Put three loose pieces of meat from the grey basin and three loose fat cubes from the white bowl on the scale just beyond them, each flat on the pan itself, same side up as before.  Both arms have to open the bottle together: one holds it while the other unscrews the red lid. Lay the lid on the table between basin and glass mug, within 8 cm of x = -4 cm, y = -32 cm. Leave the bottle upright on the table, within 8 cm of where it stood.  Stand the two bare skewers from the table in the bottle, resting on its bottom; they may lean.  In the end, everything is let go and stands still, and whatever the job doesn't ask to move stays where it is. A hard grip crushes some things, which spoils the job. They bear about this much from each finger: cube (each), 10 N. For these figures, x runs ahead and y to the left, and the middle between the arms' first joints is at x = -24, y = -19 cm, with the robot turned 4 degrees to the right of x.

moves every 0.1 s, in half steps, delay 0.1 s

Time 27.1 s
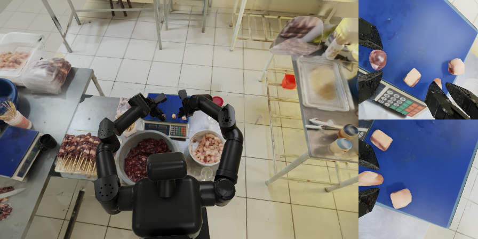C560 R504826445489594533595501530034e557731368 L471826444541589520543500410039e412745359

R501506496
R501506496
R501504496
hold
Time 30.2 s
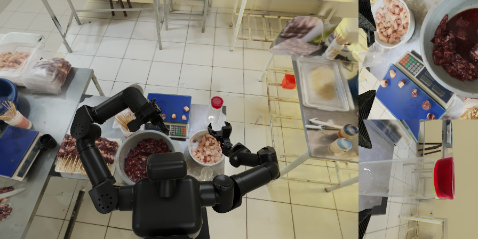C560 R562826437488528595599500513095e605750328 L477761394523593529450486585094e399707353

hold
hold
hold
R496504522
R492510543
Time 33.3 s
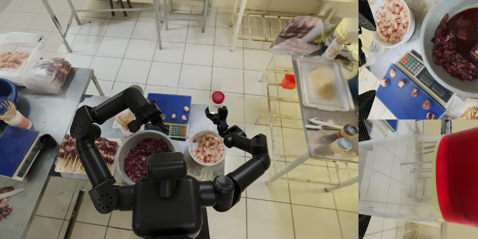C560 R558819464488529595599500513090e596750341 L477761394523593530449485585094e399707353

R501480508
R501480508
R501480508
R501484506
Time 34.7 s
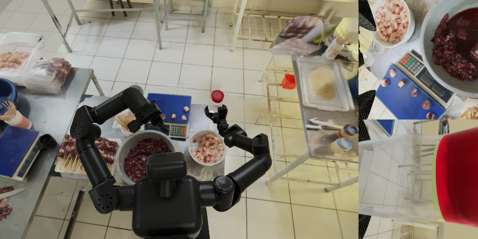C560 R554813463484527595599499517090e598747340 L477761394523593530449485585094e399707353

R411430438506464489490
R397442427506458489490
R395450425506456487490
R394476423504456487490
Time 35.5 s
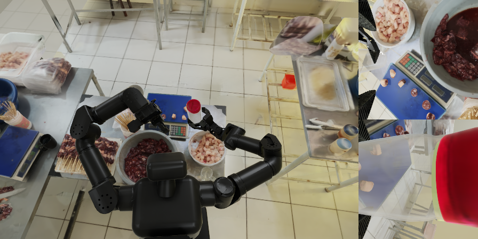C560 R512799434436527572569479569090e604737335 L477761394523593530449485585094e399707353

R378518418505456483490
R378522422505456483490
R379528424505456483490
R405528441502466486490
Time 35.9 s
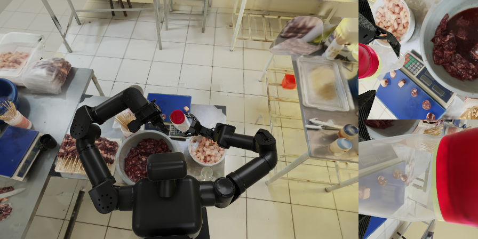C560 R488803418420533551541468585090e600737341 L477761394523593530449485585094e399707353

R429524455502476488490
R465516478501488492490
R487506492
R500504498
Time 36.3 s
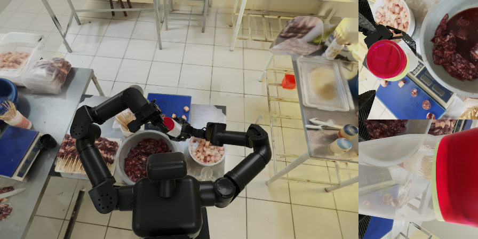C560 R476806411416538539526465590090e594737347 L477761394523593530449485585094e399707353

R500506498
R500506498
R500506498
R500504498
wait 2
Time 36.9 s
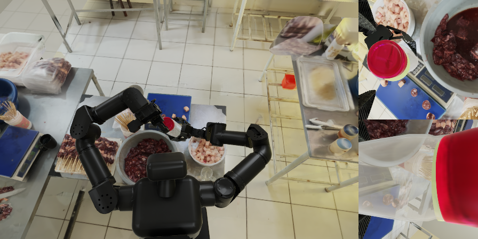C560 R476806411416538539526465590090e594737347 L477761394523593530449485585094e399708354

hold
L509520508
L516540513
L520554514
L520556514
L518552513e510526510
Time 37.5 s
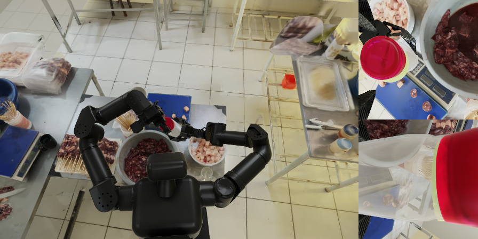C560 R476806411416538539526465590090e594737347 L479768398522592531449484585094e401713356

L517548509e507516505
L509528506500502500460
L504514499500502502460
L502504498500502500460
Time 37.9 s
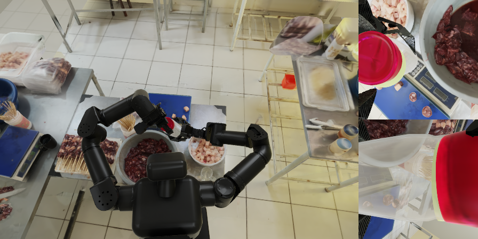C560 R476806411416538539526465590090e594737347 L481776400523593530449485585088e402717357

L502502500500500500460e498488498
L500502500500500500460e498488498
L500500500500500500460
L500496500495480493490
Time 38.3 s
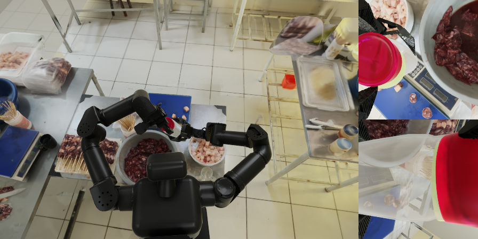C560 R476807411416538539526465590090e594737347 L481776399523593530449485585085e401715356

L498494498490458486490
L496490499483432479490
L496488497478414474490
R504504503 L496488497477408470490
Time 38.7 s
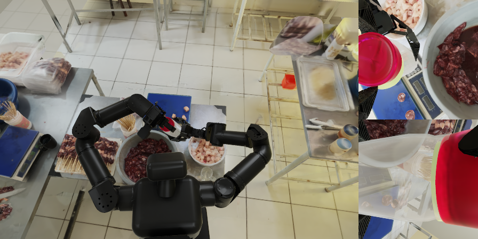C560 R476805411416537539526465590090e594737347 L481775399522593530421499561085e396713353

R506508503 L499490496479410468490
R506510501 L501490494479412468490
R508512501 L503492494479410468490e471542489
R508512501 L505490495482422473490e486540498
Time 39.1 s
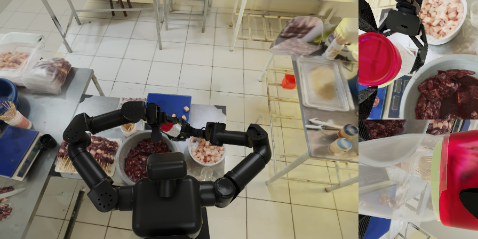C560 R475804411415537539526465590090e594737348 L480774399521593530403524496085e387716349

R508512501 L507488495484432473490
R498494500 L505496495489452482490
R498492502 L502498498494470489490
R498494502 L504498501499486494490
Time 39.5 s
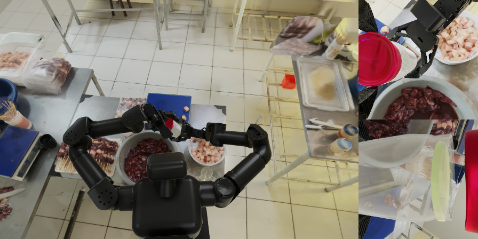C560 R476807411416539539526465590090e594737347 L480772398522593529419534453085e386721349

R498496502 L504498503
L503498505
L503496507
L503496507
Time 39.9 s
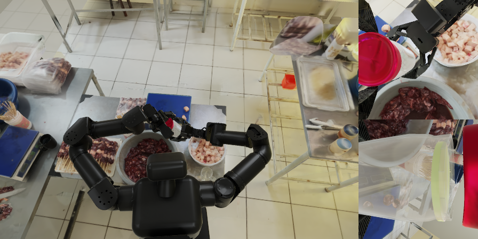C560 R476806411416538539526465590090e594737347 L480773397523593529421535449085e386722349

L501498504
hold
hold
hold
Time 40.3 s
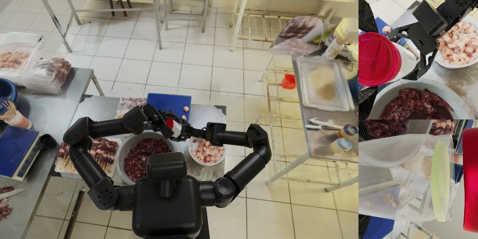C560 R476806411416538539526465590090e594737347 L481772398523592530422536449085e386721349

hold
R505502507488500508490 L499492471495502503490
R510504514477502516490 L500484441491504507490
R519512522472504520490 L516512409486506512490
R517514519470502521490 L527546389481508515490
R517516521472500521490 L537574383481510515490
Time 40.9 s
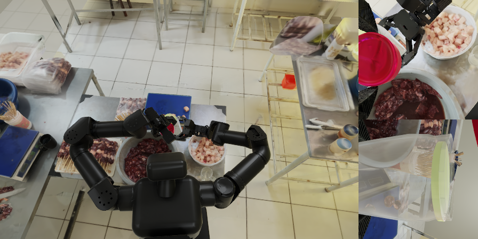C560 R478807414412534533529484594090e593740347 L482773385518596522419527448085e389720351

R515514519474500520490 L540582389481508515490
R510510512484502509490 L543592396483506513490
R504506503 L546598400486506512490
L548604409486506512490
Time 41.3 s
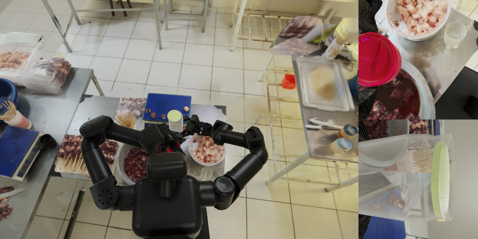C560 R481809417409529530531500595090e592744348 L490790364510599511415514449085e403724357

L550608413488506512490
L550610423490502510490
L550614425490502508490
L541624440493502507490e576588493
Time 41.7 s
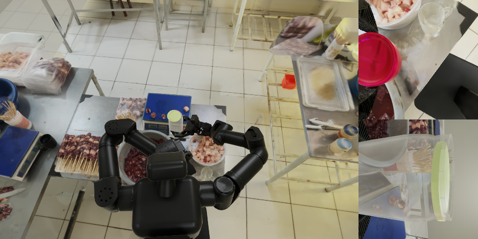C560 R480809417409529529531500595090e592744348 L501811348503600504413505451085e422734362

L531634453493502507490e558596484
L514642464493500505490
L508644475
L499628484
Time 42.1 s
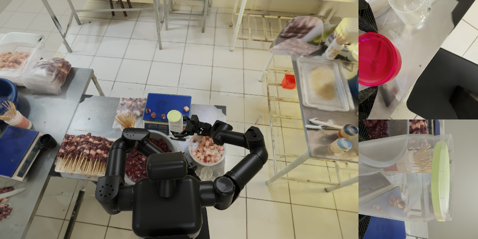C560 R480809416409529529531501595090e592744348 L508837341501600502413502451085e433751359

L496612487
L495576493e495560473
L495550491e492548476
L495526491496498501514
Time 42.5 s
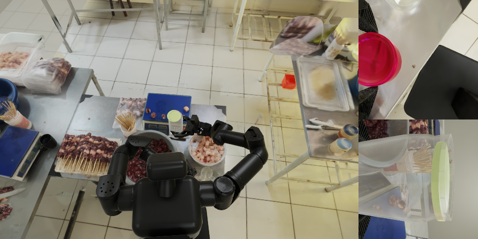C560 R480809416409529529531501595090e592744348 L508856340501600501412501452085e434763355

L497512493498500502510
L498504500500500502509
L498502498500500502506e497510493
Le495510495
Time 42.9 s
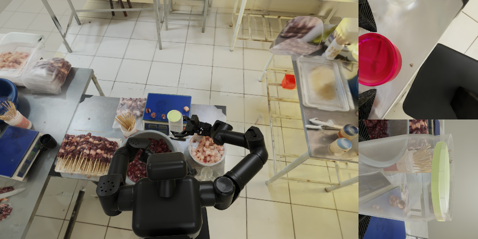C560 R480809416409529529531501595090e592744348 L508858340500600501413500452093e433765353

L499502496
hold
hold
hold
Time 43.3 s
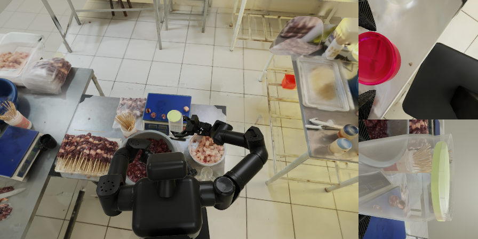C560 R480809416409529529531501595090e592744348 L507858339500600500413500451094e433766353

hold
hold
hold
L500474500
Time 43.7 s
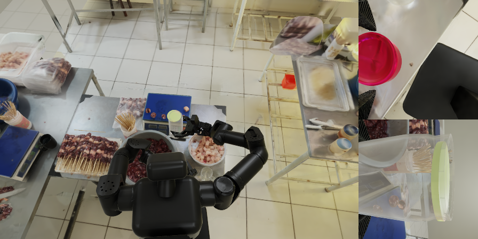C560 R480809416409529529531501595090e592744348 L507858339500600500413500451094e433766353

L500446500
L504404503
L502376502e490456521
L501362508e486446524
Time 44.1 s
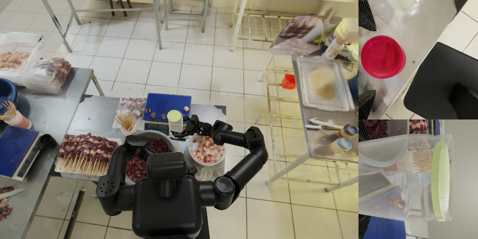C560 R480809416409529529531501595090e592744348 L507845339498600500413498451094e432761356

L496362510501504496500
L456392533503518496500
L415424554505530497500
L383456567504532501500
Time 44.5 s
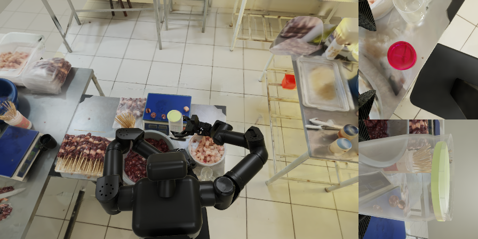C560 R480809416409529529531501595090e592744348 L501822342500600500408500460094e422749359

L378470568506534499500e343430469
L375482567506534499460e350434450
L371486565506534501460
L369490562506534503460
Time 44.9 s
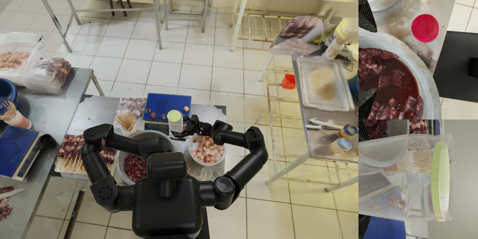C560 R480809416409529529531501595090e592744348 L477816355501600503401501486085e392737352

L370492560506534503460
L368492558506536503461
L365492554506536503472e430492425
L365490550508534503483e443500429
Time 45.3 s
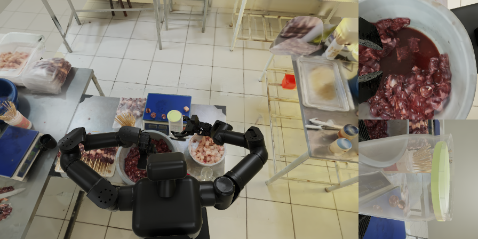C560 R480809416409529529531501595090e592744348 L450815366500600506401500515033e373730338

L370490546506534501494
L372488549506536501500
L370486557506536503500
L377486566504534503500
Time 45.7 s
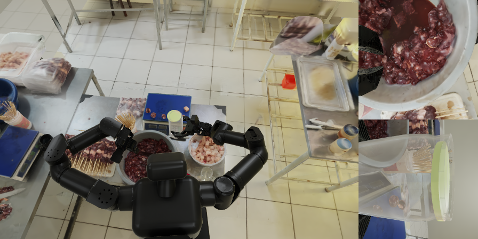C560 R480809416409529529531501595090e592744348 L423814375501600510410497543022e365729327

L385484575502534502500
L398486586498534502500
L404488595494536501500
L389488615491544505500
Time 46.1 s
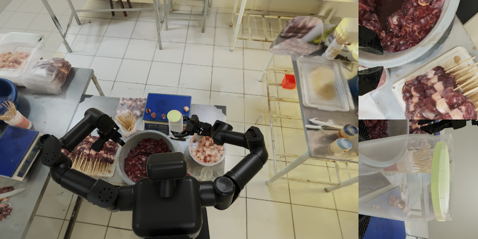C560 R480809416409529529531501595090e592744348 L404813388502599511421495561022e365729327

L370480638488554508500e532432540
L350478652485572518500e547436557
L329480653479586529500e562450574
L311492631474604546500e567470579
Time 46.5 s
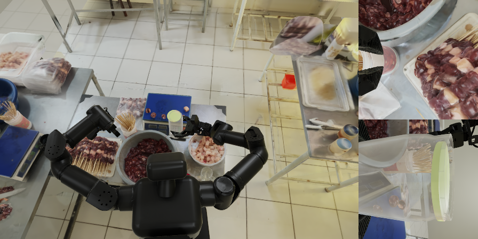C560 R480809416409529529531501595090e592744348 L394814408507599512432496573022e368724332

L303508604471614560500e572492577
L321532560472608566500e558508561
L351552537477600561500e547516547
L389588517483588550500e537532535
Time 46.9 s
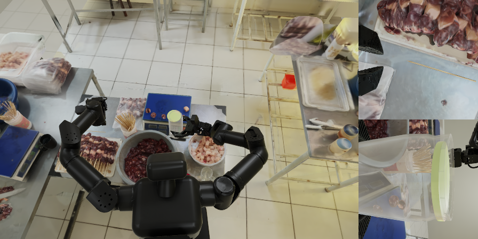C560 R480809416409529529531501595090e592744348 L368817428483598507490492599022e378723342

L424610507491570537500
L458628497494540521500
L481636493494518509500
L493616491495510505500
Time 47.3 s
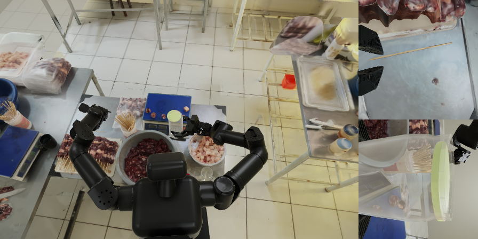C560 R480809416409529529531501595090e592744348 L355838431466593514532498595022e384733348

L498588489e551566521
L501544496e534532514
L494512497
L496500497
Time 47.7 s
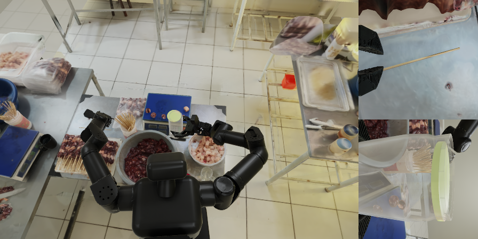C560 R480809416409529529531501595090e592744348 L354852430465593513535500594022e392744351

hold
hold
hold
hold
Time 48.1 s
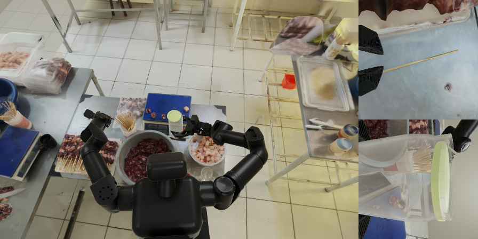C560 R480809416409529529531501595090e592744348 L354852430464592513535500594022e391743351

L512472512503510494500
L526446523508520491500
L527482529510524490500
L532538528508526489500
L519546507503514494500e529532511
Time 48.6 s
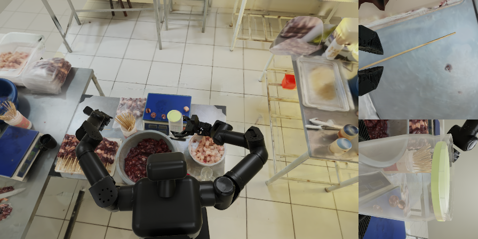C560 R480809416409529529531501595090e592744348 L359848435473593523548492587022e389738350

L505522497e517508509
L492500497
L498498502
hold
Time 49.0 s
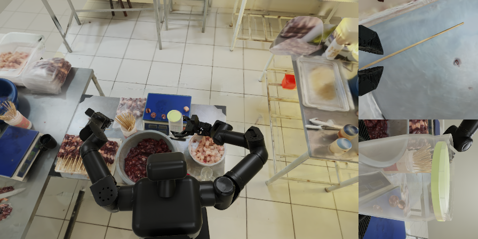C560 R480809416409529529531501595090e592744348 L360853435475594525551491586022e392742352

hold
hold
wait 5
L500504500
L502506498
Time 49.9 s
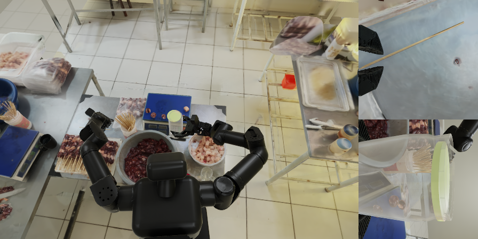C560 R480809416409529529531501595090e592744348 L360853435475594525551491586022e392742352

L502510498
L502510500
L502510500e519508509
L502506502e519504509
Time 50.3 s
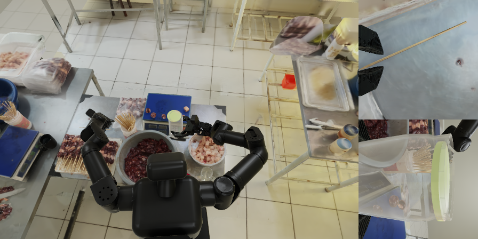C560 R480809416409529529531501595090e592744348 L362855435476594525550490586022e393743352

L490500500497504506500
L490500500
L496506497
L498508500
